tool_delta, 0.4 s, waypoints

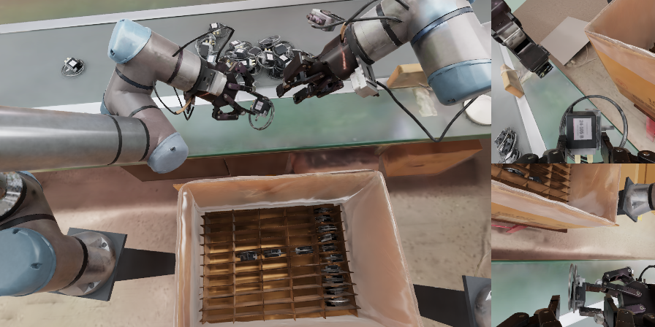R 67 475 347, -67 74 -4, -73 -67 -12, 52. L -13 539 368, 71 71 4, -43 47 -77, 39. Camera 737, -6 93 36, 100 6 0

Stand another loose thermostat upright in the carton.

R483497565497500506500 L500501500500500500461
